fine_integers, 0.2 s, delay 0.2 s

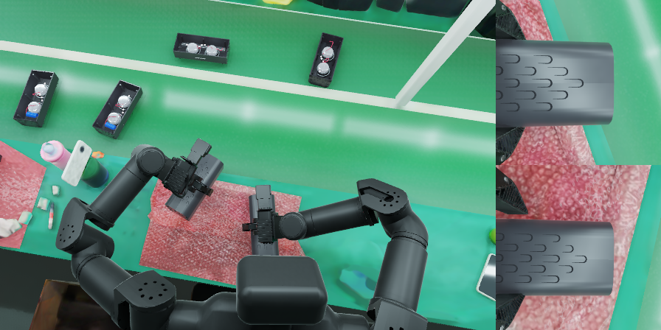R 305 8 31, 17 4 -99, 15 -99 -1, 92. L 412 251 103, 18 -9 -98, -41 -91 0, 93. Camera 61 56 1315, 34 2 -94, 10 -99 1
30522,800,3062,-30977,-2347,-2637,9168,41239,25050,10267,30107,-6523,3068,9257

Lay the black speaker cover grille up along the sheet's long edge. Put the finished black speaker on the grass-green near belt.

32246,1744,3071,-30530,-5161,-2682,7983,46510,24714,10444,29233,-9288,3022,7960
